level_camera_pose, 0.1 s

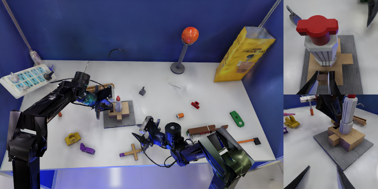R 43 800 327, -84 34 42, 45 0 89, 40. L -78 784 436, 72 69 11, 15 1 -99, 14. Camera 853, 7 84 54, 100 -8 0
R511700332416534542545500589040 L480696359572569511515501401014

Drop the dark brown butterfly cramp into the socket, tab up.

R511700332416534542545500589041 L481696359572569511515501401000
